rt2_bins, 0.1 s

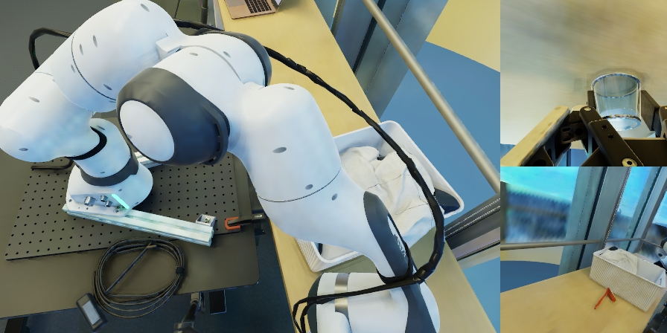R 598 -361 23, 51 30 -80, -48 88 2, 46. Camera 304 -404 788, 4 52 -85, 100 -8 0

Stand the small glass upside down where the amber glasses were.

0 128 128 128 128 128 128 241
